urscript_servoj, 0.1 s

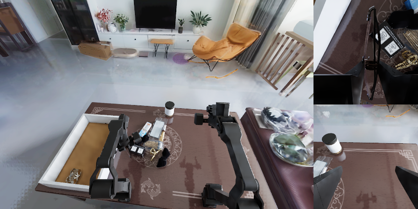R joints 0 70 74 -43 0 1, 357 -231 295, 77 0 -63, -2 -100 -2, 86. L joints 4 77 64 -77 0 -28, 212 244 145, 1 0 -100, 53 -85 0, 17. Camera -128 35 888, 70 5 -72, 5 -100 -1
servoj([-0.0053, 1.2239, 1.2927, -0.7524, 0.0008, 0.0214]) # right
rq_move(0) # right
servoj([0.0753, 1.3429, 1.1226, -1.3453, 0.0012, -0.4817]) # left
rq_move(206) # left

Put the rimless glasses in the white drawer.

servoj([0.3576, 1.4641, 1.2508, -1.3545, -0.0065, -0.2613]) # left
rq_move(255) # left
